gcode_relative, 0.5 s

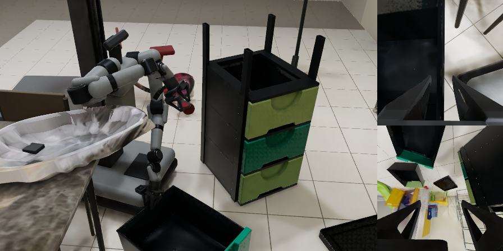R 393 -143 749, 55 -1 -83, -2 100 -2, 89. L 247 -270 196, -7 -51 -86, -94 33 -12, 45. Camera 901 -1440 1589, -29 77 -56, 94 35 0

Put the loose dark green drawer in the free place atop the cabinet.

T2 G91 G1 X-0.2 Y-3.4 Z-11.0 A0.2 B0.0 C0.0 S44.1
